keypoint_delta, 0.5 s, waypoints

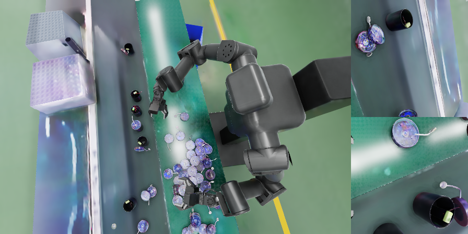R -111 980 295, -10 86 -49, -98 0 19, 77. L -3 899 -128, -82 57 11, 15 2 99, 107. Camera 1071, 0 96 28, 100 0 0

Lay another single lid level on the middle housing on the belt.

R622511544524501517521502483
